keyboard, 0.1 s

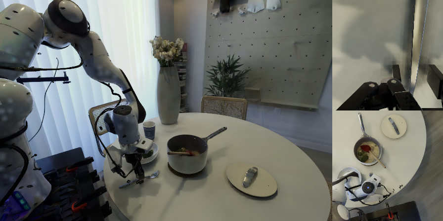R -133 542 573, 9 99 4, -45 0 89, 32. Camera 559, -1 35 94, 100 2 0

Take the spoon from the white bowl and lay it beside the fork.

> x1
